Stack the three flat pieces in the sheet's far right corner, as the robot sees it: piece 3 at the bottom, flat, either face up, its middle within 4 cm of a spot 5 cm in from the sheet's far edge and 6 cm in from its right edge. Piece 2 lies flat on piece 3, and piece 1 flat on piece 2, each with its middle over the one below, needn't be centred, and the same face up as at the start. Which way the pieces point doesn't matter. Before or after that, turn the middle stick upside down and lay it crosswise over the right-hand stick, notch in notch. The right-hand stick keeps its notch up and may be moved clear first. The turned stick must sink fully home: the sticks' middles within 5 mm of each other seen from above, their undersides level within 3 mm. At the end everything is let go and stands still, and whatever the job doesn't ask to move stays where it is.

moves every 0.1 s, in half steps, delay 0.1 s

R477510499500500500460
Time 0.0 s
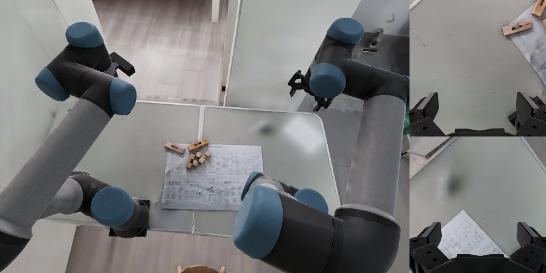C562 R583675374501600502573501431085 L424677373499600500575501434085

R456520498500502500460
R411540496500510500460
R372558495500520500490
R338572492500532500468
R317582491498542500481
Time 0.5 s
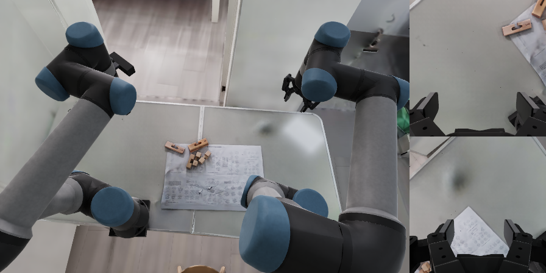C562 R574679374501600502570501429051 L424677373499600500575501434085

R305590490498550500493
R300592487499556502493
R296594488499562502500
R296596486499568502500
R296596486498572500500
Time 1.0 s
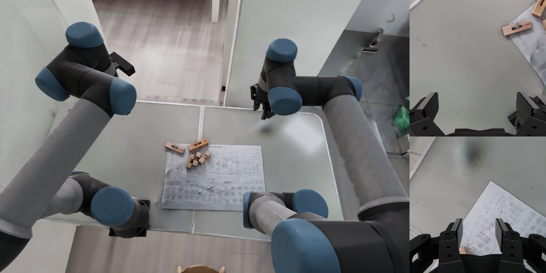C562 R545691374501600502549501413038 L424677373499600500575501434085

R294596486498574500500
R293596484498574500500
R294596486498576500500
R294594486498574500500
R294594486498574500500
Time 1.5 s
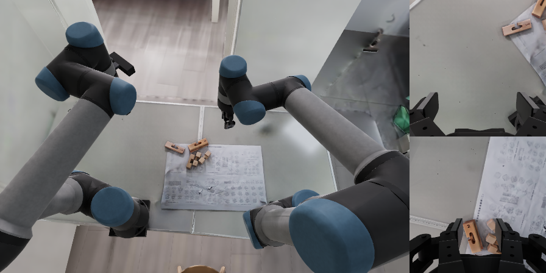C562 R514705372501600501513501401038 L424677373499600500575501434085

R296598488499570502500
R298602487499568502500
R311618488500562502500
R321632488500556500500
R347640488500546500500
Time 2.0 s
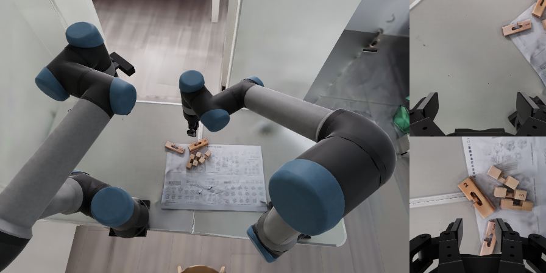C562 R484719371500600501477501403038 L424677373499600500575501434085

R372644488498538500500
R404624491498526500500
R428604492498516500500
R455572494500508500500
R474546496
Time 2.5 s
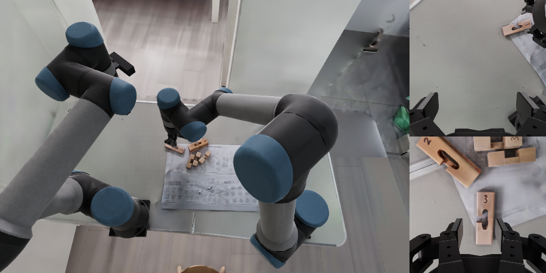C562 R466738371500600500459500409038 L424677373499600500575501434085

R487526495
R493514497
R497508497
R500504498
hold
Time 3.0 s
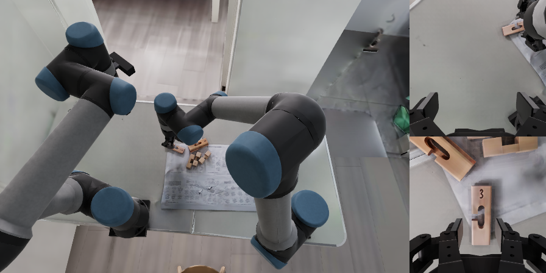C562 R464742370500600501458501409038 L424677373499600500575501434085

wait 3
R498518499
R495536495
R495548497
R497554497
R499548496
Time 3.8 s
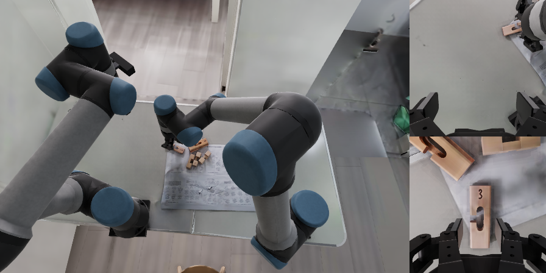C562 R463746370500600501458501409038 L424677373499600500575501434085

R501542498
R501530498
R501520498
R501512498
R501508498
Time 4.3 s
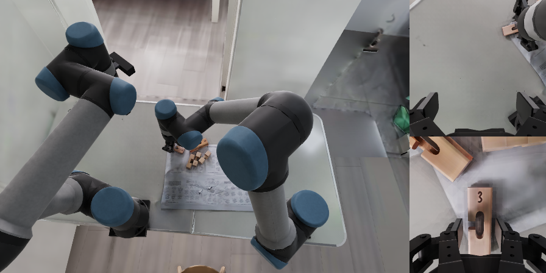C562 R463751370500600501458501409038 L424677373499600500575501434085

R501504498
hold
hold
hold
hold
R500498500498500500462
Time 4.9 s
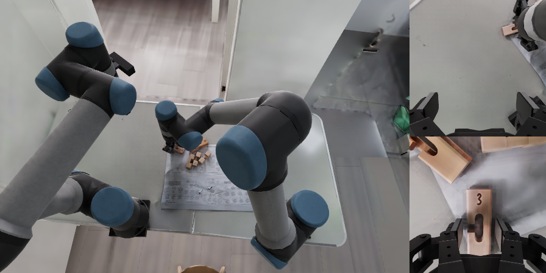C562 R463752369500600500458501409038 L424677373499600500575501434085

R500498500498500500462
R498478500498500500462
R499458502
R515418501500494500473
R531382501500488500473
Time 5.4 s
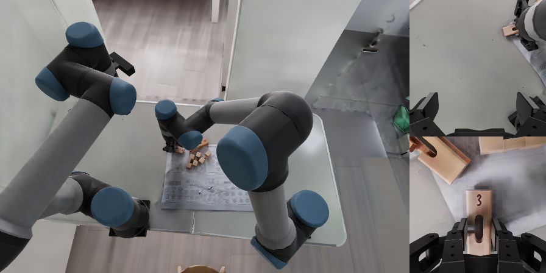C562 R463750369501600499458500409027 L424677373499600500575501434085

R585392495502474501473
R633414490502462501490
R677446486502448501490
R703472482502438501490
R717488479500432500490
